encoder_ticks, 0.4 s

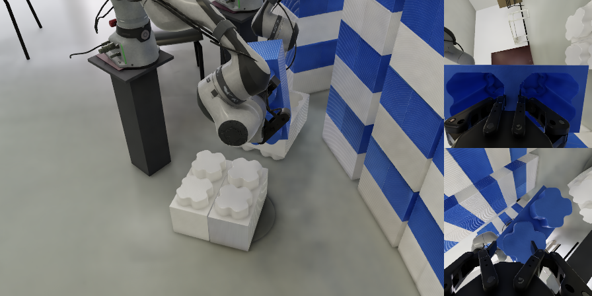R joints -31 60 19 -76 33 80 -14, 554 -260 636, -43 85 -30, -44 -49 -75, 82. L joints -5 64 -15 -127 -131 89 -63, 424 -93 522, 49 -87 7, 20 3 -98, 26. Camera 1208 -1091 1353, -53 52 -67, 72 69 -4
1697,2733,2267,1183,2418,2960,1892,82,1994,2772,1874,599,553,3065,1328,26

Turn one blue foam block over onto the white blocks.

1711,2811,2283,1308,2375,2868,1859,82,1992,2868,1874,680,616,2948,1364,0
